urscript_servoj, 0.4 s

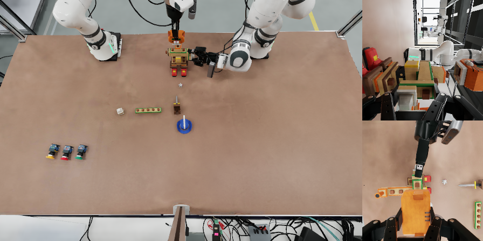R joints 74 -4 1 -122 -1 120 -11, 130 -12 286, 0 1 -100, 100 -5 0, 50. L joints -35 24 -11 -156 -119 96 91, 133 53 142, -25 -97 0, 1 -1 100, 63. Camera 826 28 928, -33 -2 -94, 0 100 -2
servoj([1.2933, -0.0648, 0.0251, -2.1366, -0.0116, 2.0876, -0.1864]) # right
rq_move(110) # right
servoj([-0.6047, 0.4124, -0.1935, -2.7172, -2.0771, 1.6684, 1.5876]) # left
rq_move(73) # left

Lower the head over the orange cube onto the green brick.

servoj([1.2941, -0.0532, 0.0266, -2.1147, -0.0021, 2.0753, -0.2157]) # right
rq_move(227) # right
rq_move(189) # left
